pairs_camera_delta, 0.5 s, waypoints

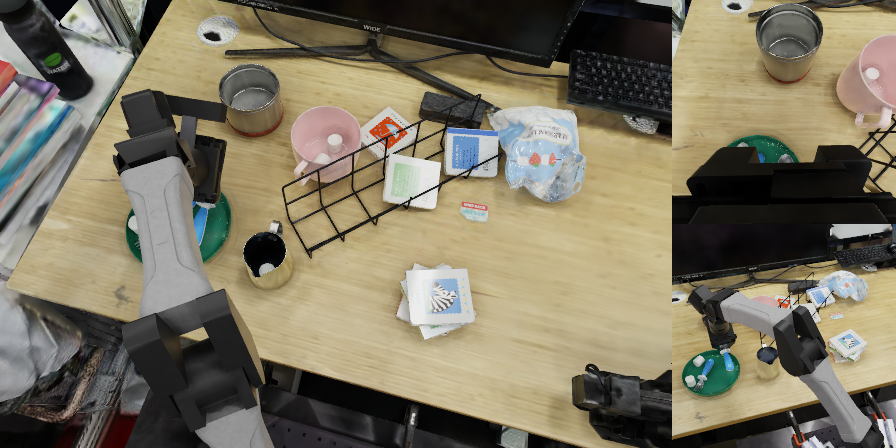R -217 -50 774, 9 -9 99, 98 17 -7, 22. Camera 753, 0 -41 -91

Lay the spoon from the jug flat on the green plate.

position x=-9 y=+14 z=+33 rotation rx=-1.2 ry=-0.1 rz=+0.0 grip=-6
